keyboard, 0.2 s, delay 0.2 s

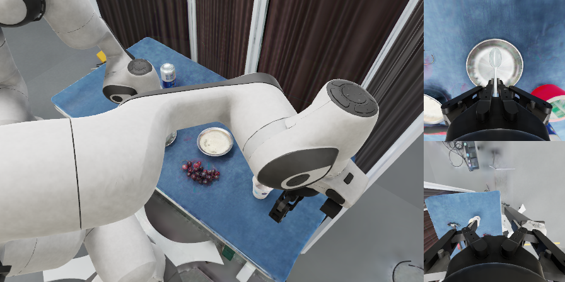R 174 595 253, -2 100 -1, -68 -2 -73, 85. L -183 909 708, 9 99 9, -75 0 66, 7. Camera 942, 1 82 57, 100 -1 0

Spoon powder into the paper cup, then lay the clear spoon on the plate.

L> r1 z16
